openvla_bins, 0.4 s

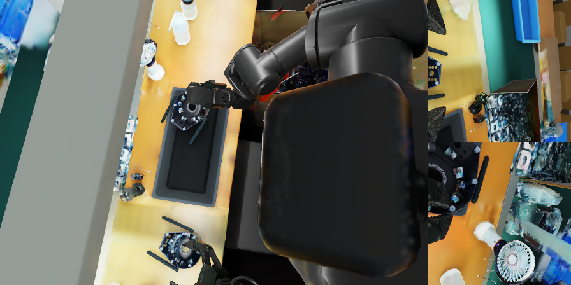R -87 -177 927, -63 -22 75, 9 -97 -21, 8. L -116 329 740, -78 -13 61, 31 -93 20, 95. Camera 1014, 0 -19 -98

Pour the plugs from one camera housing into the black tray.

106 153 111 149 123 63 0 128 128 128 128 128 128 255
